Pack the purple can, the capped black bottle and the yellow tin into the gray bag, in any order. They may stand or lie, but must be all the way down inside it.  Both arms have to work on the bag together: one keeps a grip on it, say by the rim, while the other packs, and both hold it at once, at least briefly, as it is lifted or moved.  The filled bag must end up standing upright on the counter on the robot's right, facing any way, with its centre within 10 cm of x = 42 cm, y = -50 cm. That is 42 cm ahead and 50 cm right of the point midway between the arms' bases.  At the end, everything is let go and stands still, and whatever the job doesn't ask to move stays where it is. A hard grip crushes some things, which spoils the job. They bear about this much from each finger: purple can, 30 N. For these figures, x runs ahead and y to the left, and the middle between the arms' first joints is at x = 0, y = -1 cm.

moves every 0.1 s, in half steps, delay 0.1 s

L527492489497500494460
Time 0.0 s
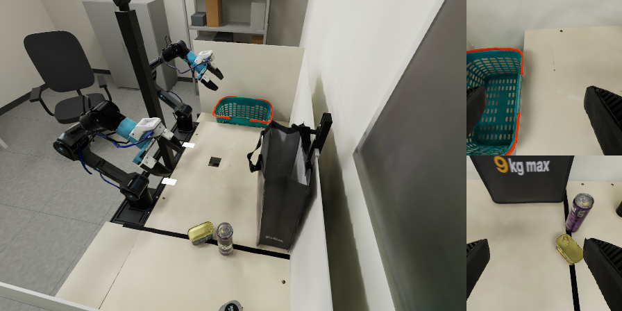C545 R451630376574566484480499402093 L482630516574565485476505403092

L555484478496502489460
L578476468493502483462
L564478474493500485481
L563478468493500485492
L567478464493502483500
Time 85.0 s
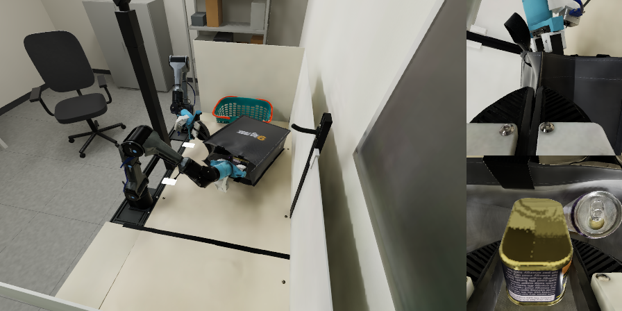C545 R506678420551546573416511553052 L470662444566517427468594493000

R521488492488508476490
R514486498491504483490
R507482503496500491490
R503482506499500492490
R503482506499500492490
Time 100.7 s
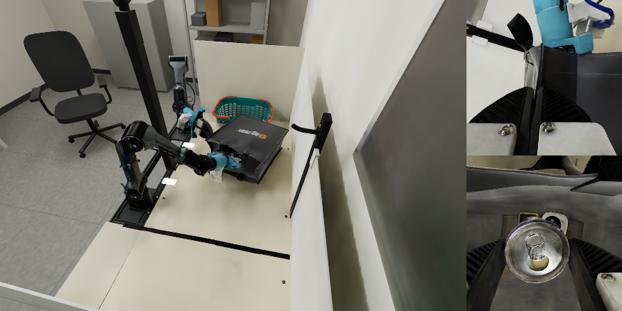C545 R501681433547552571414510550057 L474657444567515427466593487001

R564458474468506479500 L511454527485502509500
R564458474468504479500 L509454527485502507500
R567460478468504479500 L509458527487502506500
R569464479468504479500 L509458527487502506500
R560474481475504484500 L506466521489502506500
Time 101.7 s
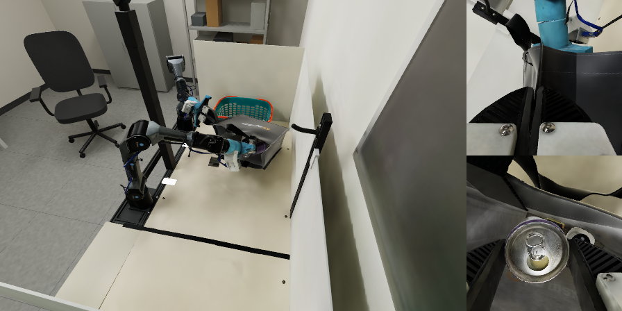C545 R517670433554564555416540536057 L480645452567509427458587473001

R534484484492506489500 L496486509
R529486483494506491500 L495488507
R525488481497508492500 L495488505
R523490482499508492500 L494490503
R521490482499508492500 L494490503
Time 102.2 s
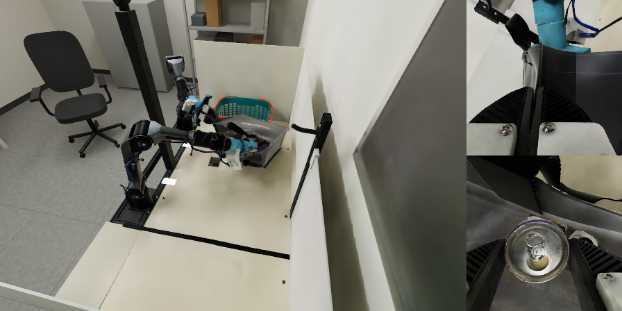C545 R519669433555564553416543534057 L480644453567509426458586472001

R522490484499508492500 L494490503
R520490484499508492500 L494492503
R516492487499506494500 L496494501
R510494490 L498496500
R505496495
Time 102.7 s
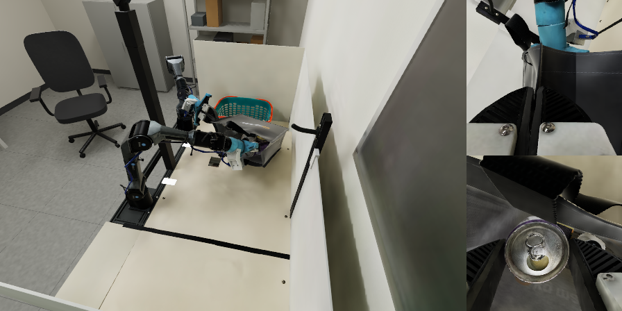C545 R520668431558563552418545536057 L480643453567509426457586472001

R504498497
R502498498
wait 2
R506502499502504502500
R508504499505506503500
R509508496507510507500
R509512496507512507500
R508508499507510505514
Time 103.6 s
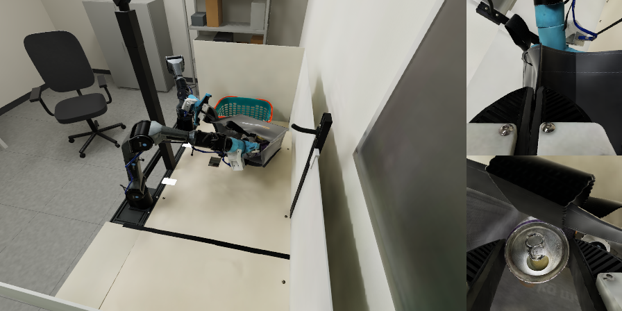C545 R522669431559563551419544539057 L480643453567509426458586472001

R504506499505506503507
R502504500
R498506500
R498508500
R498508500
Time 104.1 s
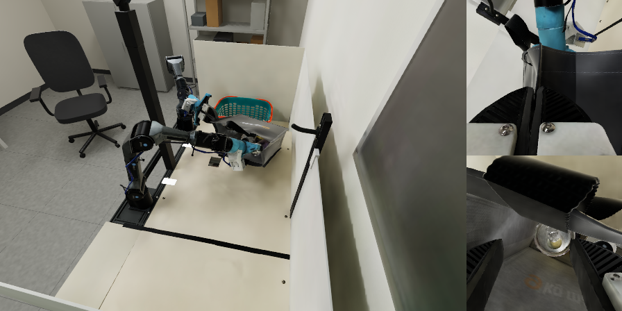C545 R523669431560562550420543542065 L480643453567509426458586472001

R498508500
R483486485
R466466469
R451450454
R446440447
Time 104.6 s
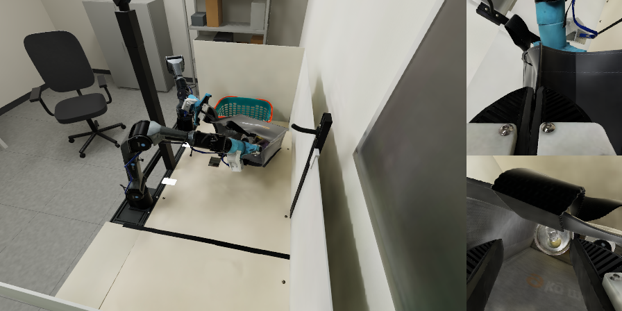C545 R521667428560562550420541544065 L480643453567509426458586472001

R454452457
R455458455
R452458450
R449454440496496501500
R460466456496496499500
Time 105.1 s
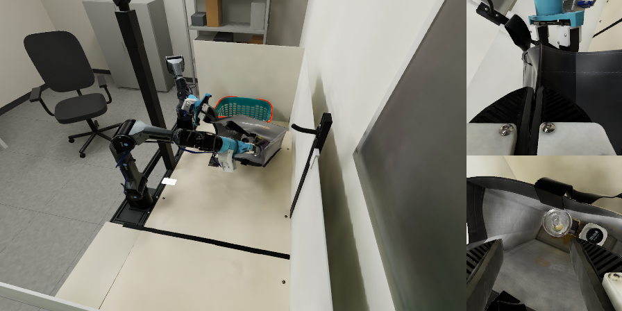C545 R512655416560562550421541545065 L480643453567509426458586472001

R473450464489490486482 L510478521491500506500
R486430466483486473482 L522456541481500509500
R497416472477482461490 L530444545476498512500
R507408482476480456500 L531446539478496514500
R509412494476480456500 L534452529480492512500
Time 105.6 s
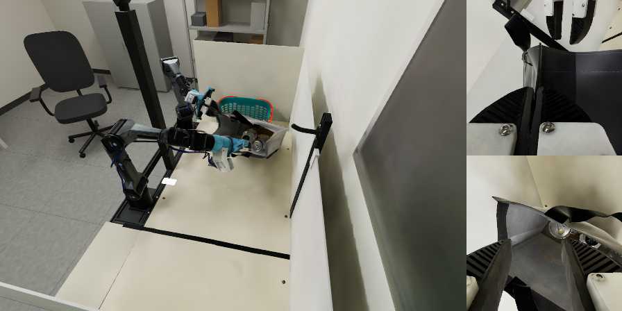C545 R511645410565558549424555536047 L484636459567504426454581463001

R512416498476480456500 L534454522478488512500
R510418500474482456500 L536458518476486512500
R513416502474484456500 L538460518477484510500
R509416503472484454500 L539462515477482510500
R507416507472484454500 L542466517475480510500
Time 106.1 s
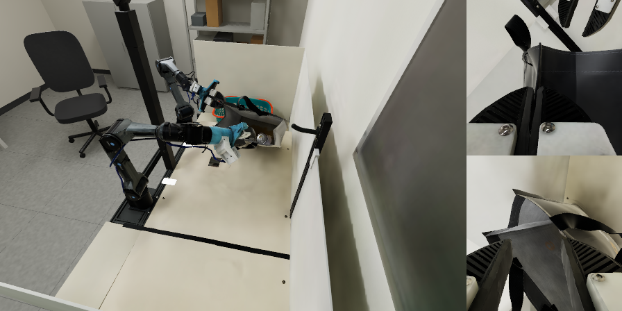C545 R514631409573547550439578517047 L490627463573499431452571449001

R504418513472482454500 L542468521475478509500
R503418518472482454500 L538470522475478509500
R500420520472482454500 L536474528477480508500
R498422523470482455500 L534476532475482507500
R497424527470482457500 L530478545475484507500
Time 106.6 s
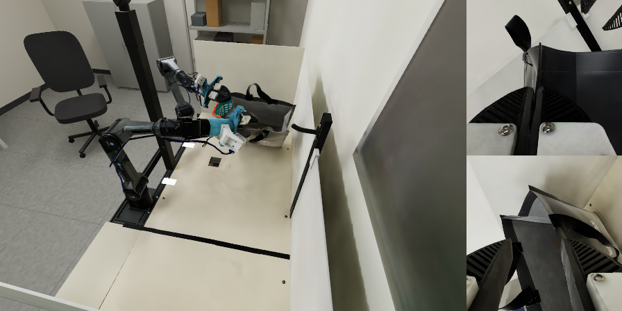C545 R517619411579535551462593495047 L496620467581493441456559433001

R495426529470482457500 L530478556473486507500
R494430534470482457500 L525482561475490507500
R494436534470482457500 L519488562477494506500
R494440536470484457500 L511496549483498505500
R496444537470484457500 L507500539486500502500
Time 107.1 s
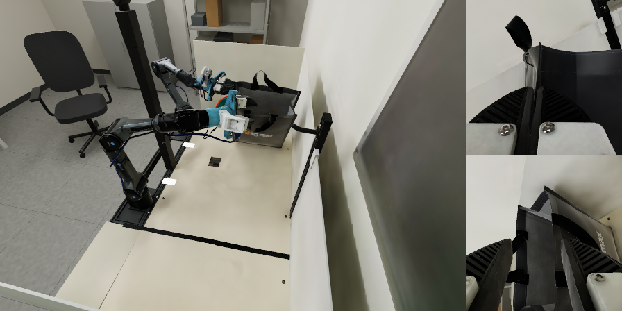C545 R517606417580523555490596474047 L502615479586487450460544420001

R497448541468484457500 L504502532489502504500
R498454545468482457500 L505502530491502504500
R496460547468482459500 L504504520494502503500
R497464549470482459500 L502506510
R497468551470484459500 L501506504
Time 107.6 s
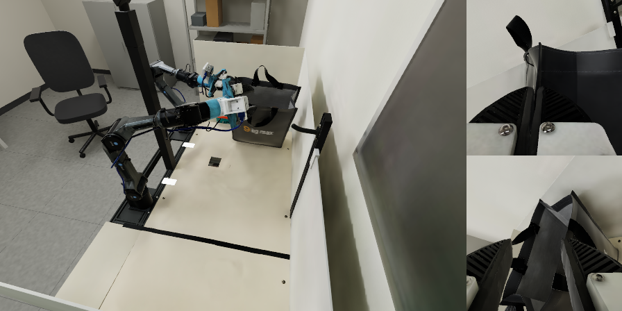C545 R517597425578513562521587456047 L503615485586485450459540418001

R497470553470484459500 L500506502
R496474558470484459500 L502506502
R497478562470484459500 L503506504
R496486566470482459500 L502506502
R496490568470482459500 L500506502
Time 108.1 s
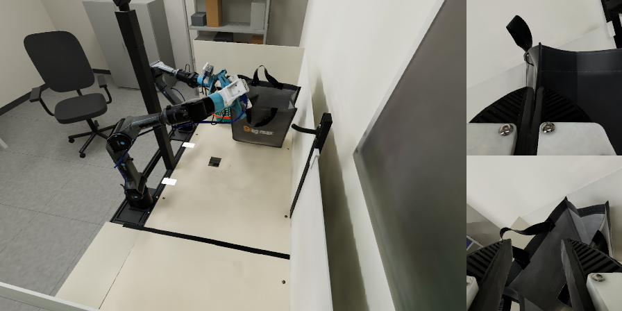C545 R517593436572506569547568444047 L503615485586485450459540418001

R496498570470482459500 L500504500
R495502572470484459500
R495506572473484460500
R496508566475486464500
R496506556480488469500
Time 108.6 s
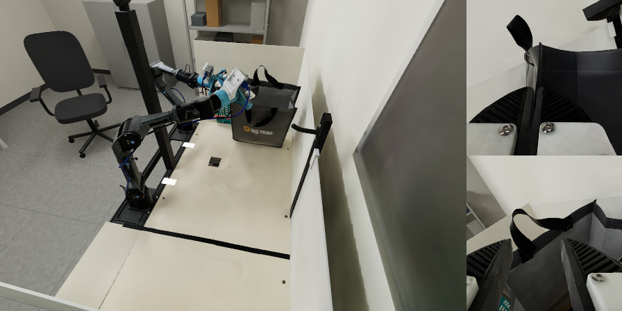C545 R516595451564502577569542441047 L503615485586485451459539417001

R496506545485490474500
R495504538488492480500
R493504532491494483500
R494502525491494485500
R494502523492494487500
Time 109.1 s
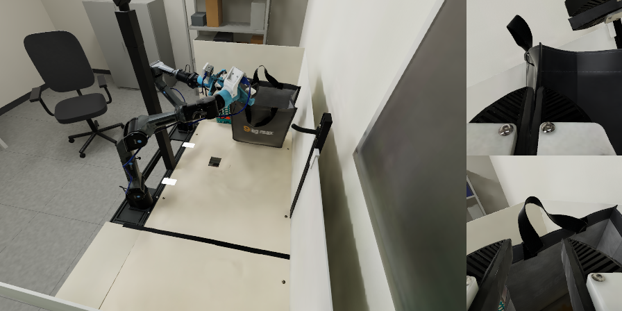C545 R516598459560501580577526442047 L503615486586485451459539417001

R496502521492494489500
R494502523494494489500
R492502524494494489500
R491500520494494491500
R492498514497496494500
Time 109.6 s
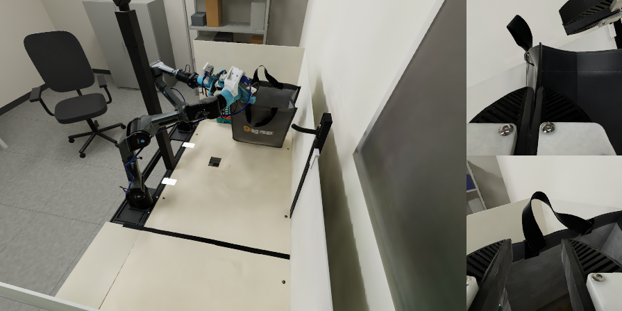C545 R516599462558502582580520443047 L503615486586485451459539417001

R493496507
R493494507
R493494507
R491494508
R493496505
R494496503
R496496501
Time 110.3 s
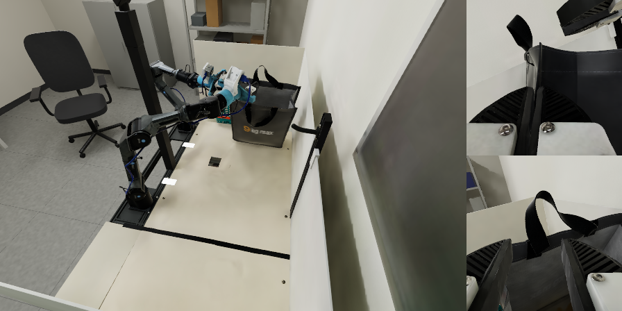C545 R516599463557501582581518444047 L503615486586485451459539417001

R496498501
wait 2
R508492523
R518488545503502504500
R524488557503502506500
R532494551503504508500
R531500539501506506500
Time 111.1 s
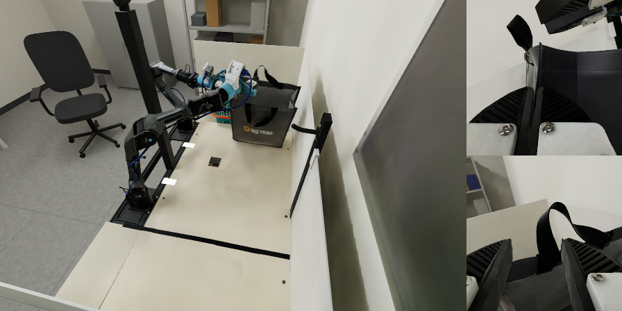C545 R517596471555500583582518446047 L503615486586485451459539417001

R530502529501506504500
R528502519501506504500
R525502516
R523504512
R521504513
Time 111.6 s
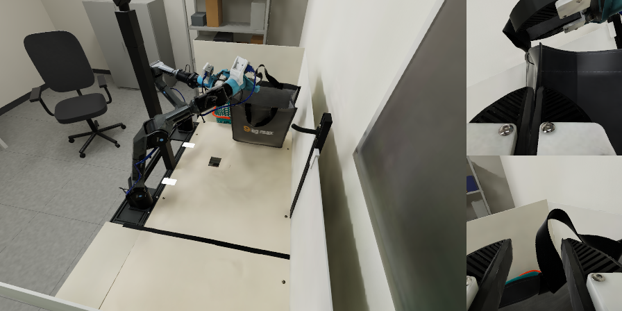C545 R521595477556501583581520445047 L503615486586485451459539417001

R518504511
R518504511
R518504509
R515504505500504500460
R512504500500504500460
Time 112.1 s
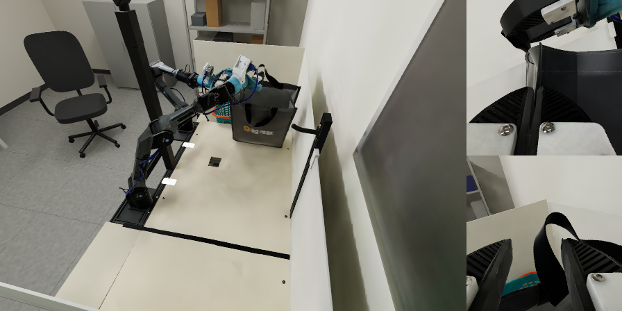C545 R525596479558501582580520443033 L503615486586485451459539417001

R501502504500500502468
R495502507500498502475
R495502507500498502476
R495502507500498502476
R495500507
R495500507
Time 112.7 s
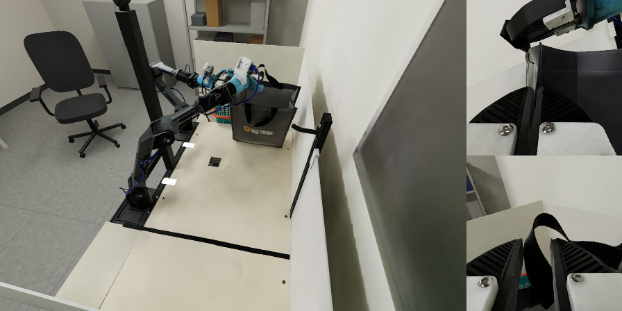C545 R525596479558501581580520443026 L503615486586485451459539417001

R495500505
R495500505
R497500505
R497500505
R497500505
R497500505
R497500505
R497500505
R496500503
R496502503
R496502503
R488488510496502499490 L495494505496498499500
R477478516491504497490 L490486512492498499500
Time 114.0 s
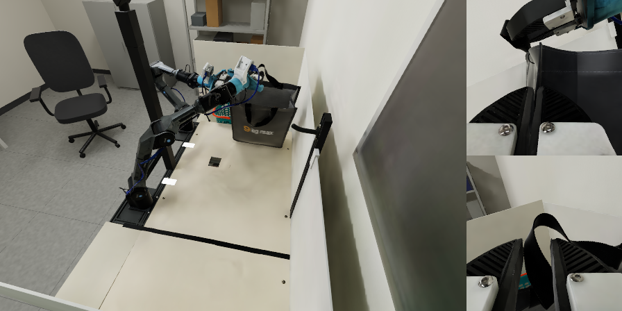C545 R525596479558502581579520443026 L503615486586485451460538417001

R458468516490506500490 L475484510487502498500
R441460511486506500490 L464480504485506497500
R424450497486510499490 L451474488483514495500
R410440484487512498490 L443466476483520495500
R424442485495508495490 L458470479489516494500
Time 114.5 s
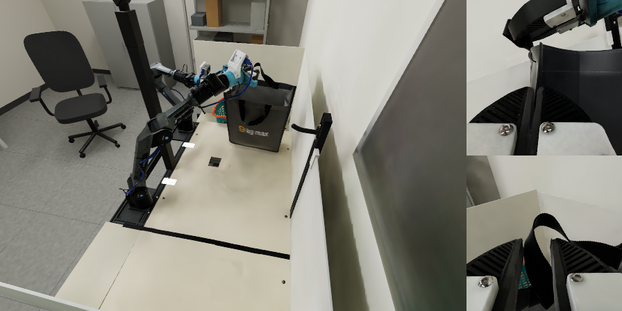C545 R520595480564512576575515435026 L497614487585482450457530415001

R428446472497510496490 L459474465491520496500
R431456455497512496490 L459476451491524496500
R432460449498514498490 L459478442491528497500
R435460441500514498490 L464478433491528497500
R442460435501516496490 L469480426493530497500
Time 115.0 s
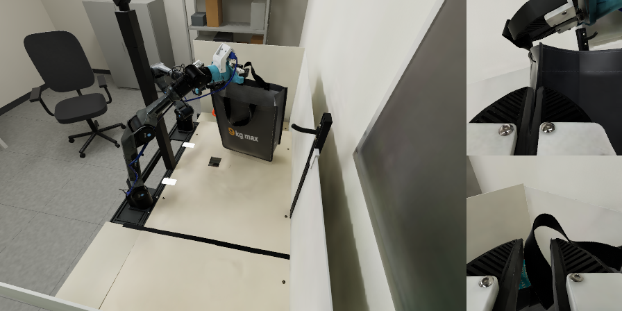C545 R510591471572519567566510426025 L488610479576478439444524421001

R447464430501518496490 L474482421493530497500
R454468427501518496490 L481486418494528499500
R458470426503518495490 L485488413494526499500
R462470425503516495490 L488488413494526499500
R469472426505516495490 L494490412496524501500
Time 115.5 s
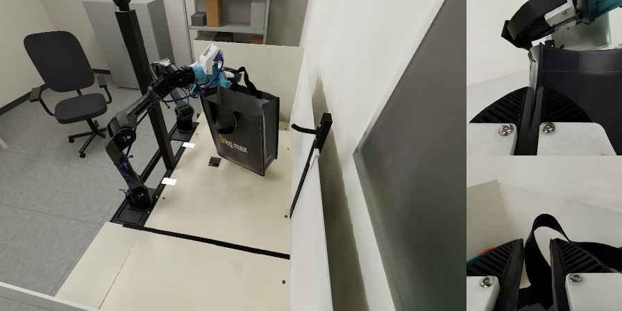C545 R503589453582523553553507415024 L484609464564476427430521432001

R474474425505516495490 L498492411496522501500
R475474427507516495490 L501492413496522501500
R479474427507516495490 L500492411496520499500
R481474428507516495490 L502490410494522499500
R481472428509514494490 L502490410496520499500
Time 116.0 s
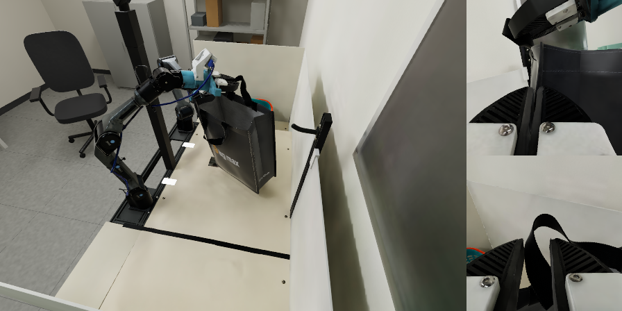C545 R501589434589525538538504407024 L484609447553476419420519442001

R483474428509514494490 L504490410494522499500
R485474428509514492490 L504490410496522499500
R486474431509512492490 L504490410494522499500
R486474433509510492490 L506494408496522501500
R486472433509510492490 L504494408496522501500
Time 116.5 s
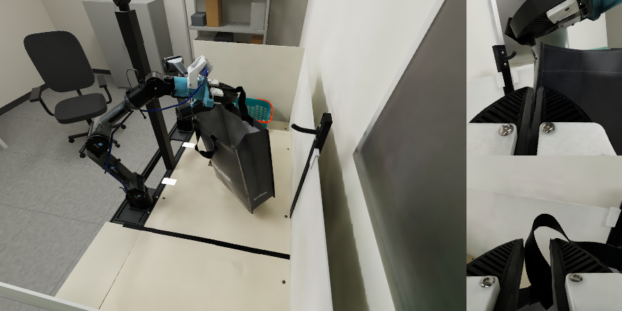C545 R501589414594526522522503403024 L486609430542476413413518453001

R488472435509510492490 L504494408496522501500
R488472435507510493490 L504494408496522501500
R488474433507510493490 L502494408496522503500
R486474433507508493490 L500496407496522503500
R486474433506508491490 L498496407496520503500
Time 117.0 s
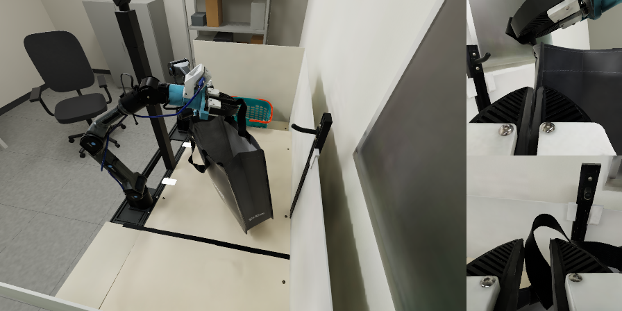C545 R501589394596527510509504400024 L488609412531476408408517464001

R486474433504508491490 L497494405496520503500
R486474435503508491490 L498494407496520503500
R486476435503506493490 L496496407496520503500
R486478435503506495490 L493498406497518505500
R489480437501504496490 L494498408497516507500
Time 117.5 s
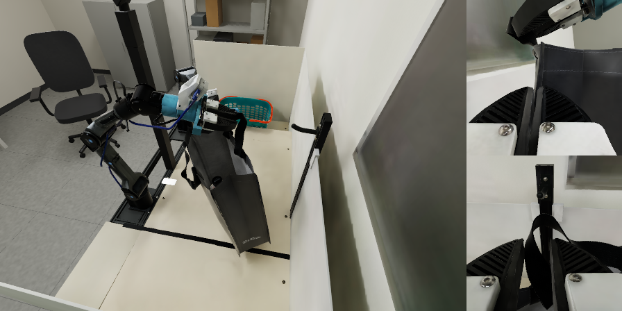C545 R501589375596527499497504400024 L490610394521475405405516475001

R489482437501504496490 L494500408497514507500
R489484437502502498490 L491502406497512507500
R489484439502502498490 L490500410497512507500
R489484439500500498490 L488502409497510507500
R487486439500498498490 L488502409497508509500
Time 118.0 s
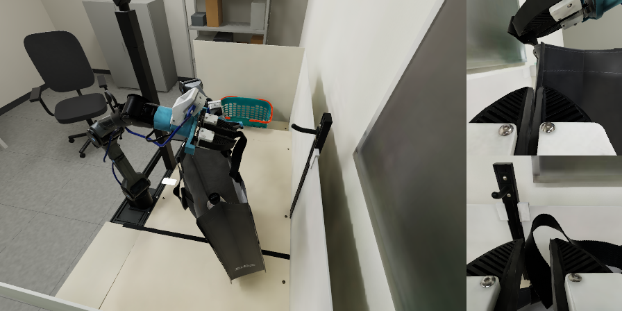C545 R500590356595529491489505401024 L491611376514474404403514482001

R488484455 L487500425497506507500
R487490460498496498490 L483506428497504509500
R487494460496496501490 L483510428496502509500
R488490478 L484506446496502509500
R494500489498494500490 L489516459498504511500
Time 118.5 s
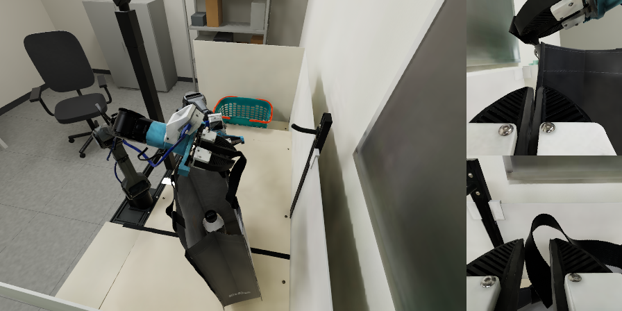C545 R499593339594532488486504401023 L490614359512472405402511484001

R500508498498492500490 L494522468500504510500
R499502506498492498490 L496516476499504508500
R505504517498492498490 L498520486499504508500
R509504525498492498490 L501520494500504510500
R510502531495490497490 L504518499500504510500
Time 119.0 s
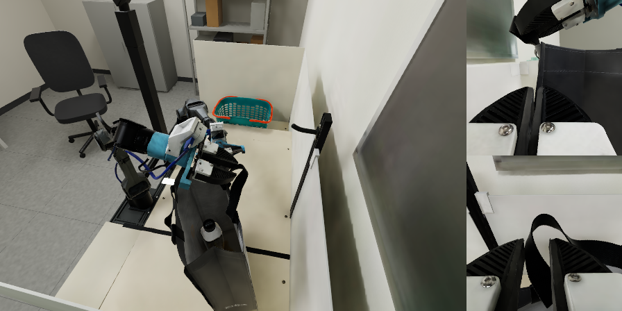C545 R501597335593534488486504401023 L491618355512473405401508485001

R508500533495490497490 L500514500499506508500
R506498532495490497490 L498514498499506508500
R504494534493490497490 L496512499499506508500
R504498532494492499490 L496514499499506508500
R503502530494492501490 L493518497499506508500
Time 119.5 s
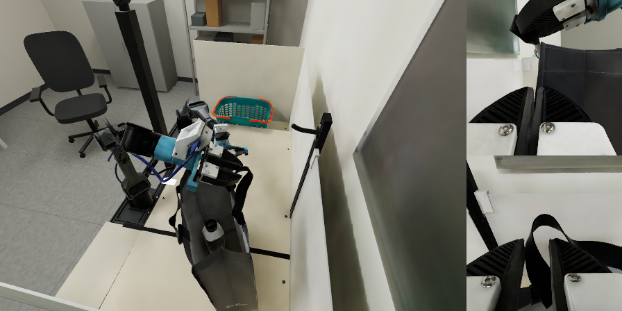C545 R503599336594533489487504401023 L494620356513473405401506485001

R501504528494492503490 L491520496501506508500
R496504525494492503490 L489518494501506506500
R494504523496492503490 L484516493503506506500
R494504521496492503490 L484516491503504506500
R492504522496492503490 L484516491503504506500
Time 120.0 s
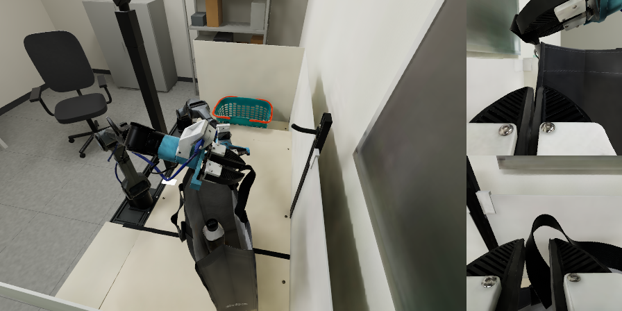C545 R505599337594533489487503401022 L495621357512472405401504486001

R492502522496492503490 L484516491503504506500
R492504522496492503490 L484516491503504506500
R492504522496492503490 L484516491503504504500
R492504522496492503490 L484516491503504504500
R501504504500496502490 L495506493498500502535
R510504486504498501490 L505494495496494501535
R516508475507500505490 L502496500496496499524
R519512460507502507490 L499500506500498498505
R516510450505504505490 L495508527
R511506447500506502490 L490510546502504500500
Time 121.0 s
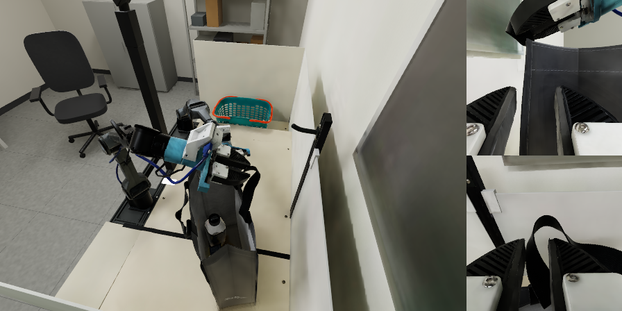C545 R509601338593536496492509401021 L496622357515472405401504484034

R502500453498508500523 L486502559498506500500
R497500452496510499524 L483494562496506499500
R478494455496510499519 L485492564493504497500
R458488459494510499500 L487492565493502497500
R442480462491512497500 L492490558493500497500
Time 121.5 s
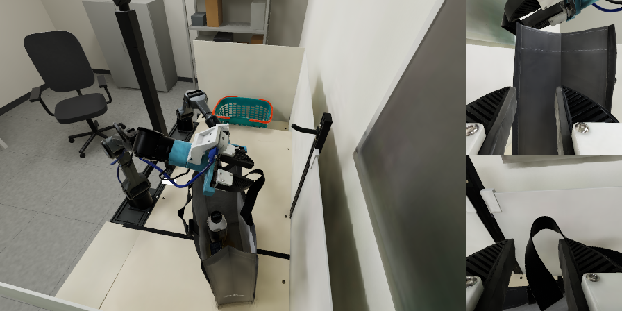C545 R510602337592538498492513401042 L493628367512475404401503487034

R436472469489512496500 L497486549493500497500
R438470472489512494500 L497484539493500497500
R452478472489512496500 L497482529494500499500
R460484469489512496500 L496480521494500499500
R464488468489512496500 L497480517494500499500
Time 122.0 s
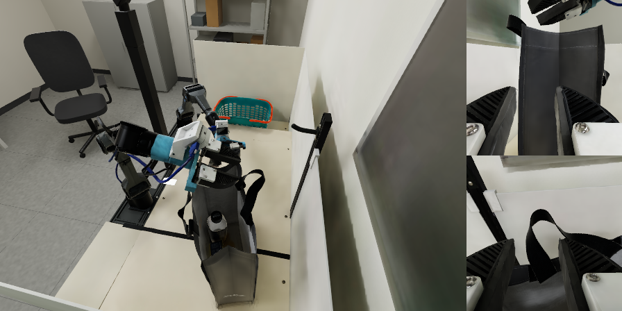C545 R501598337593537495489512401042 L493629374512475404401503487034

R464488468489510496500 L499480514493500497500
R466486469489510496500 L499482514493500497500
R466486469489510496500 L499482514494500499500
R468488469489512496500 L499482514494498499500
R468488469489512496500 L499480514494498499500
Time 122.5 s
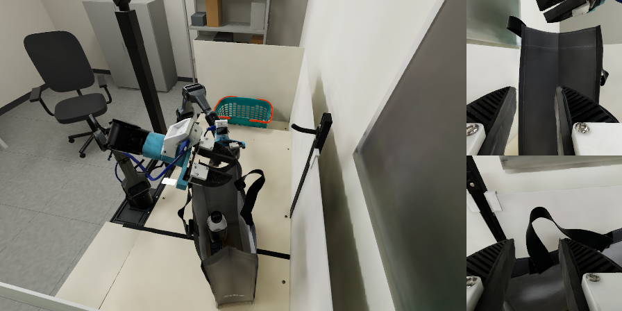C545 R497596337593535493488512401042 L492629375512474404401503486034

R472490468489510498500 L499478514494500499500
R478490467489510498500 L498478513
R482492469489510498500 L496480511
R484492468489508498500 L496480511
R484492468489508498500 L496480511
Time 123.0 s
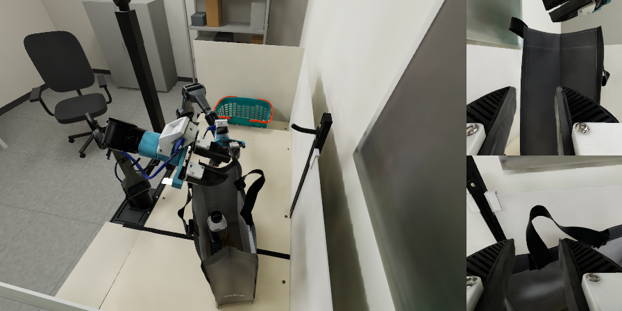C545 R495596337593535492487512402042 L493629376513474404401504486034

R484492468489508498500 L497484509
R488494476493508497500 L501490506
R493494483495506497500 L500496502
R496496491
R499498494
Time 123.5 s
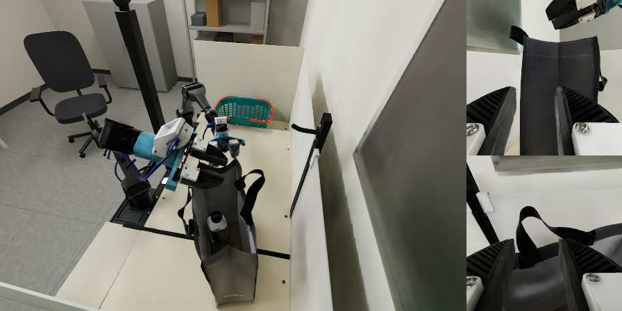C545 R493595334593534488484508402042 L492627377512471405401504486034

hold
hold
hold
hold
hold
